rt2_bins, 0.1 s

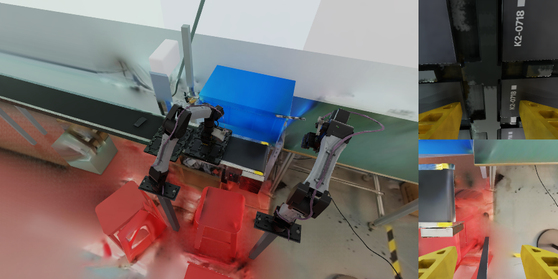R 272 -353 307, 45 1 -89, 1 -100 -1, 57. L 373 161 34, -3 2 -100, -100 5 3, 53. Camera -375 -95 1023, 59 20 -78, 32 -95 0

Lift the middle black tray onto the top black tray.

0 128 128 128 128 128 128 98 127 128 130 128 129 128 124
